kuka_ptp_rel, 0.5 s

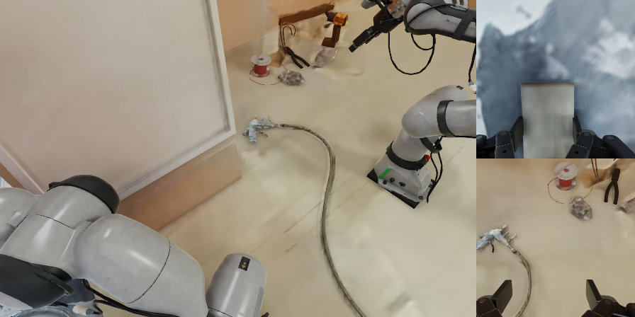R joints -6 -64 -5 -159 0 123 -9, 345 -498 399, 48 0 -88, -2 -100 -1, 90. L joints 27 44 8 -96 -8 139 4, 565 810 -3, 0 -1 -100, 55 -83 0, 61. Camera -89 489 945, 47 -42 -78, -67 -74 0

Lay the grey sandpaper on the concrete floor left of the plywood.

L: PTP_REL {A1 0.00, A2 0.04, A3 0.01, A4 0.11, A5 0.02, A6 -0.06, A7 -0.04}
L: GRIP(35.5)
